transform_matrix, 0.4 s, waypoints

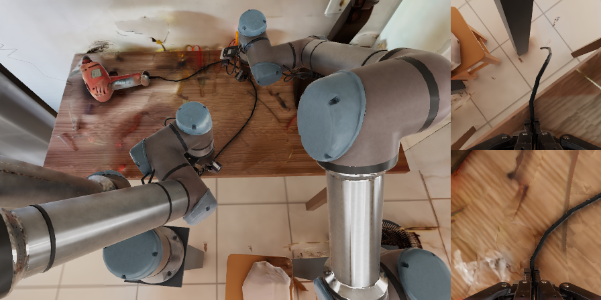R 655 77 21, 22 -1 -98, -77 62 -18, 5. L 275 196 25, -1 0 -100, 52 85 -1, 5. Camera -7 92 814, 40 5 -91, 9 -100 -2
right matrix: -0.604 -0.766 0.221 0.655 -0.786 0.618 -0.008 0.077 -0.131 -0.178 -0.975 0.021; gripper: 0.005
left matrix: -0.855 0.519 -0.006 0.275 0.519 0.855 -0.003 0.196 0.003 -0.006 -1.000 0.025; gripper: 0.005

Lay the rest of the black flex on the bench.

right matrix: -0.600 -0.769 0.220 0.655 -0.789 0.614 -0.003 0.077 -0.133 -0.176 -0.975 0.021; gripper: 0.000
left matrix: -0.664 0.748 -0.006 0.337 0.748 0.664 -0.002 0.240 0.003 -0.006 -1.000 0.133; gripper: 0.000
